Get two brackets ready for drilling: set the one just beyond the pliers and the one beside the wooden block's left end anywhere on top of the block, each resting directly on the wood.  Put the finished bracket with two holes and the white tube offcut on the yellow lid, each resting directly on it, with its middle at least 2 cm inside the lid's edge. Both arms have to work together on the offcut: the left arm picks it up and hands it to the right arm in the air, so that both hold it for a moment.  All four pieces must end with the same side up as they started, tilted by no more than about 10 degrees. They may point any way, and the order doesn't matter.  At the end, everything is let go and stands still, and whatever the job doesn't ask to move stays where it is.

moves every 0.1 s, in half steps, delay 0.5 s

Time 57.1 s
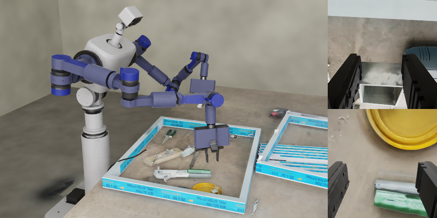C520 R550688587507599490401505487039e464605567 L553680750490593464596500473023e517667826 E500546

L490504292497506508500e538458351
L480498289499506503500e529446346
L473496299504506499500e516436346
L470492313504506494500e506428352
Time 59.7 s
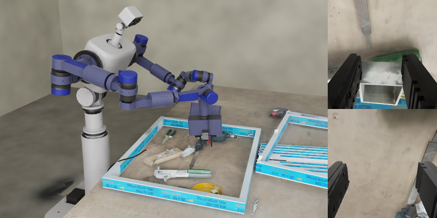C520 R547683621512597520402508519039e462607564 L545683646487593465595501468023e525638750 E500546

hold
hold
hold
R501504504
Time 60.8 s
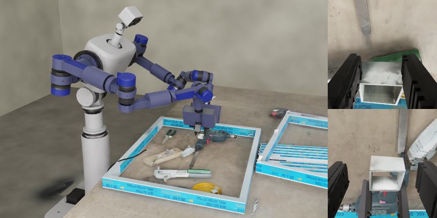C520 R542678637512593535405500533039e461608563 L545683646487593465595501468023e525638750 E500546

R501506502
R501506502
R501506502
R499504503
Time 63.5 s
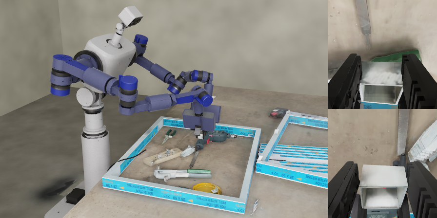C520 R542683640512593536406499533026e462611564 L545683646487593465595501468023e525638750 E500546

R500500500500500500495
R500500500500500500495
R500500500500500500505
hold
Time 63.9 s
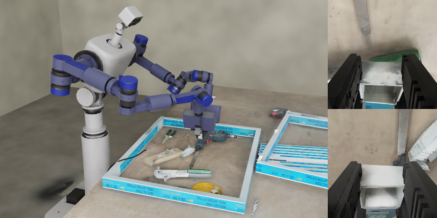C520 R542683640512593536406500533023e462611564 L545683646487593465595501468023e525638750 E500546

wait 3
L500500500500500500518
L498500501500500500518
L498500501500500500510
hold
hold
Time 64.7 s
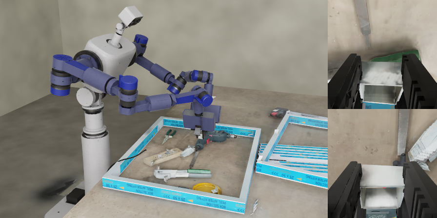C520 R542683640512593536406500533023e462611564 L545683646487593465595501468023e525638750 E500546

hold
L507476519
L514450537
L523428553
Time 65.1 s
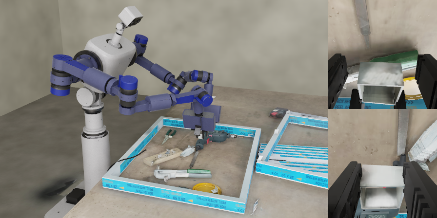C520 R542683640512593536406500533023e462611564 L545683646487593465595501468040e525638751 E500546

L525418565
L515450539
L506486510
hold
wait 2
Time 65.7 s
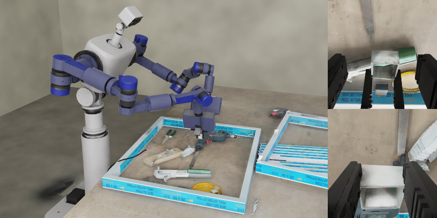C520 R542683639512593536406500533023e462611564 L547672654487593465595501468040e529636755 E500546

R504514471500512500500e490504485
R511548395500538500500e458512446
R509588304498564501500e419522407
R486610242498580501500e389524386
R457608232498582501500e373516390
R440588266498570501500e382508414
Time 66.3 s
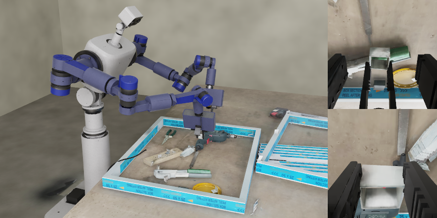C520 R542683640513592536406500534023e460612562 L550667658488593464595500468040e532635758 E500546

R450556350500544500500e421504449
R477522440500516500500e467500480
R496504491
hold
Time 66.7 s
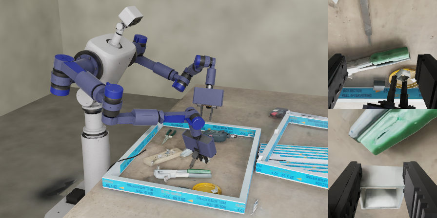C520 R542701599528593526433500574023e446615546 L550667658488593464595500468040e531635759 E500546

hold
hold
hold
hold
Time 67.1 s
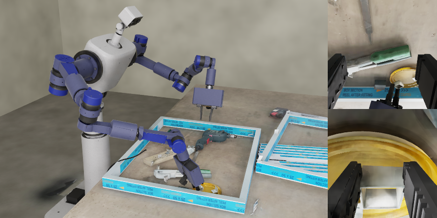C520 R532712571533593516456500590023e429616535 L549667657488593464595500468040e532635758 E500546

R503502503
R504502505
R502502506
R503502503
R503504503
R503504503
R503502503
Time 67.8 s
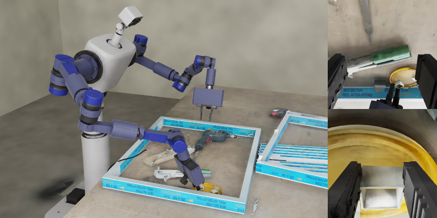C520 R533712572533593516455500589023e430617535 L549667657488593464595500468040e532635758 E500546

R503502503
R503502503
R504502505
R504504505
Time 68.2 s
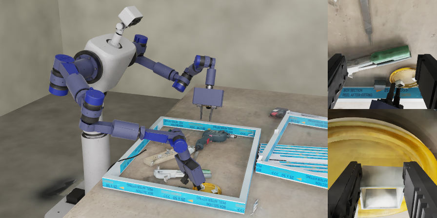C520 R534712572533593517455500589023e431617536 L549667657488593464595500468040e532635758 E500546

R503504503
R501502504
R501502504
R503504501
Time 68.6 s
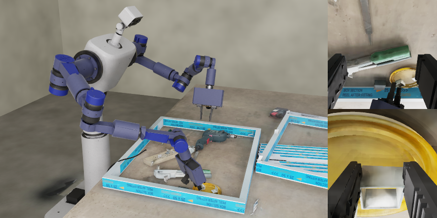C520 R535712573533593517455500589023e431617536 L549667657488593464595500468040e532635758 E500546

R501504502
R501504502
R501506502
R500506500
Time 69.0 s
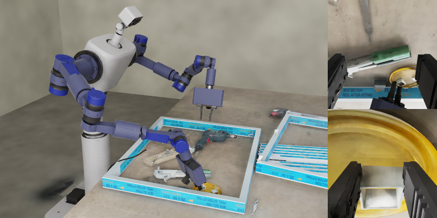C520 R535713573533593517455500590023e432617537 L549667657488593464595500468040e532635758 E500546

R500506500
R500506500
R500506500
R500504500
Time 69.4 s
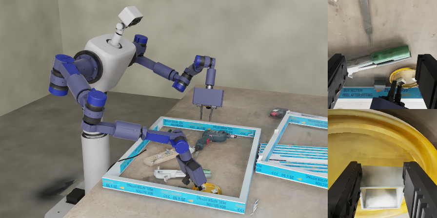C520 R535714574533593517456500590023e432618537 L549667657488593464595500468040e532635758 E500546

R500500500
hold
hold
hold
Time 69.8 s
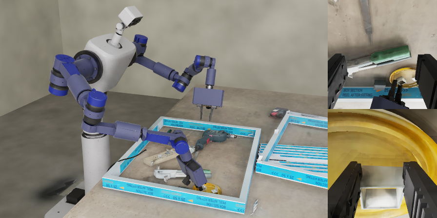C520 R536714574534593517456500590023e432618537 L549667657488593464595500468040e532635758 E500546

R500500500500500500517
R500500500500500500517
R500500500500500500509
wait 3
R501470502
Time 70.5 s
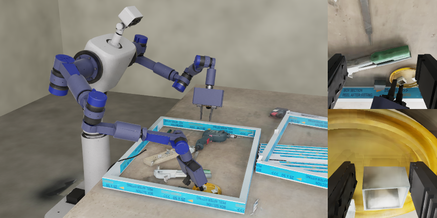C520 R536714574534593517456500590035e432618537 L549667657488593464595500468040e532635758 E500546

R503440501
R489416494
R470404484
R480442486
R496484495
hold
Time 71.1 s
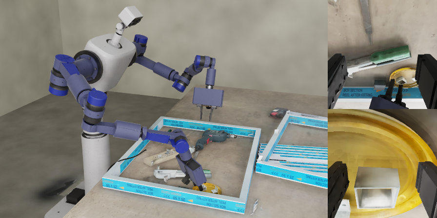C520 R535712574533593517455500589039e432617537 L549667657488593464595500468040e532635758 E500546

hold
hold
hold
hold
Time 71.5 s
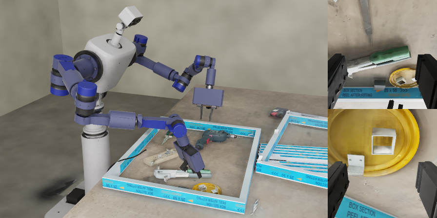C520 R533696572534592517456500590039e427609533 L549667657488593464595500468040e532635758 E500546

hold
hold
hold
hold
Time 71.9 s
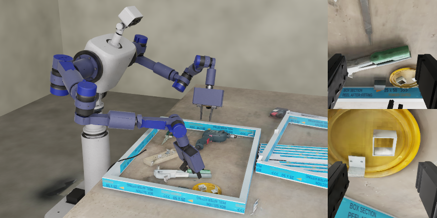C520 R533696572534592517456500590039e427609533 L549667657488593464595500468040e532635758 E500546

hold
hold
hold
hold
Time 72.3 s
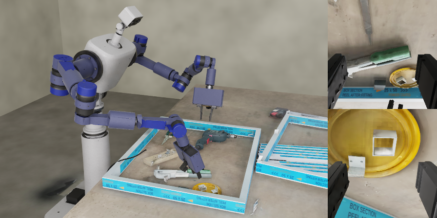C520 R533696572534592517456500590039e427609533 L549667657488593464595500468040e532635758 E500546

done
